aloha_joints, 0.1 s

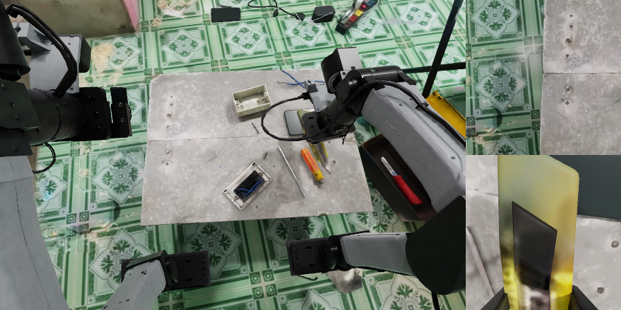R joints 3 92 67 -62 0 -6, 288 -189 90, 6 1 -100, 16 -99 0, 35. L joints 12 77 98 -83 6 12, 277 248 297, 46 0 -89, -2 -100 -1, 97. Camera 79 64 668, 29 -7 -95, -10 -99 4
[0.213, 1.349, 1.705, -1.454, 0.097, 0.211, 0.99, 0.051, 1.598, 1.171, -1.091, -0.004, -0.104, 0.35]

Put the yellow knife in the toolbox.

[0.213, 1.349, 1.705, -1.454, 0.097, 0.211, 1.00, -0.081, 1.549, 1.165, -1.100, -0.032, -0.302, 0.00]
